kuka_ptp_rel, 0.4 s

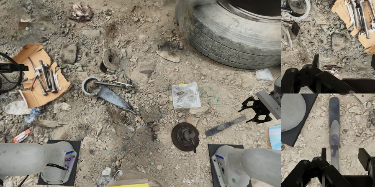R joints -6 -17 -24 -163 7 120 35, 222 -546 153, -31 41 -86, 91 39 -14, 59. L joints 2 -62 9 -161 4 127 3, 350 536 422, 47 -3 -88, -2 100 -4, 88. Camera 58 -2 944, 34 3 -94, 2 -100 -2

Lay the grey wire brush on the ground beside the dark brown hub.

END
